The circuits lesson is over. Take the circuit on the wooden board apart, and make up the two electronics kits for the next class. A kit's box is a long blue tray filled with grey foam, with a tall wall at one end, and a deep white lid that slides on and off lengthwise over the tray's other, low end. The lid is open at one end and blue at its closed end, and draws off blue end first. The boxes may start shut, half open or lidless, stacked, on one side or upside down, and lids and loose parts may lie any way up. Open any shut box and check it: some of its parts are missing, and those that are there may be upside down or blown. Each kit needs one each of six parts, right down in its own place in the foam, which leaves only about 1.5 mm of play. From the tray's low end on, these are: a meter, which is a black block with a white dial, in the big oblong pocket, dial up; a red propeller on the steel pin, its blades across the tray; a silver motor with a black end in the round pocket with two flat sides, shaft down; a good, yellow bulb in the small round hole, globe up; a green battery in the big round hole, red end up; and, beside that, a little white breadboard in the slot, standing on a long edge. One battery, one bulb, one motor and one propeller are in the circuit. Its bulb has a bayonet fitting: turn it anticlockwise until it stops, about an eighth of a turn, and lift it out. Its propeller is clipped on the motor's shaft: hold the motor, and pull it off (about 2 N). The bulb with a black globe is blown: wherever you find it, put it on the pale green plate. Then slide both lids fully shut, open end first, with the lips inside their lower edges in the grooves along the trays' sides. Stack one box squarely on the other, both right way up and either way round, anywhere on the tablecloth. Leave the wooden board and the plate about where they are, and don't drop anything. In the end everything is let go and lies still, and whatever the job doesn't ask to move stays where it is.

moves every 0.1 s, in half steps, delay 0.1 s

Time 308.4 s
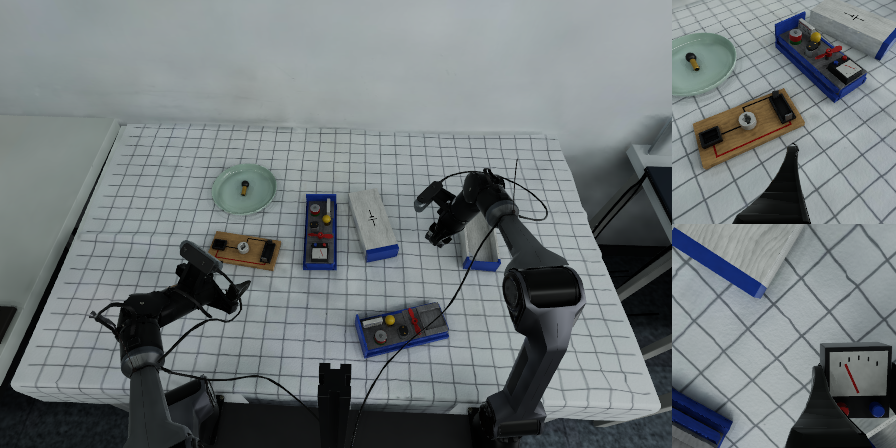C557 R566714381485599508565504576042 L454687343545564562581499442069

R480484410494450501500
R479486411494450501500
R480490408494450501500
R480492408495450503500
R480494408495450503500
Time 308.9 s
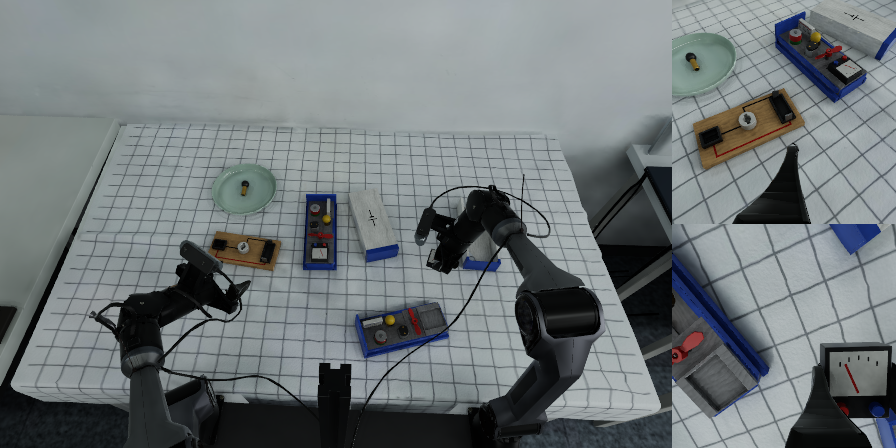C557 R563713360484599497532508594042 L454687343545564562581499442069

R480496410494450501500
R481500412494452501500
R487498438495466503500
R490500445496470502500
R490502450496472502500
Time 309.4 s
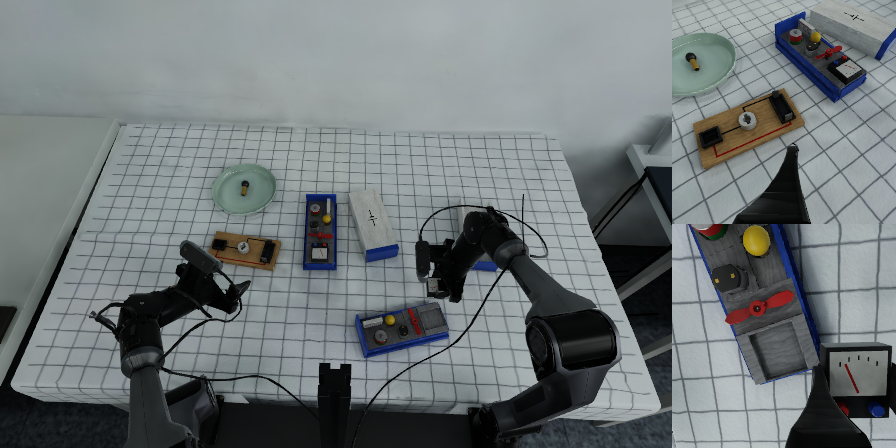C557 R561713346486599491505510599042 L454687343545564562581499442069

R489502448496472500500
R491500460496478500500
R492502468496482502500
R496504471498484501500
R496504473498484501500
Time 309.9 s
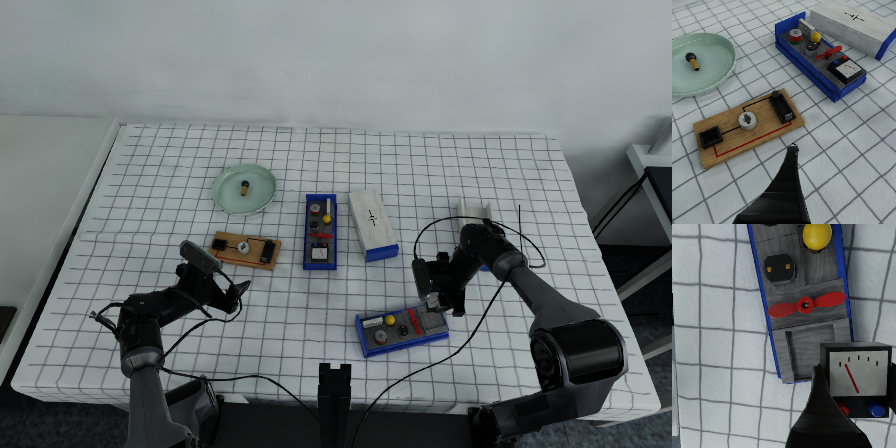C557 R560715337487598486489513599042 L454687343545564562581499442069

R495504480498486501500
R495502485500488500500
R495502485500488500500
R497502484500488500500
R497502488500490500500
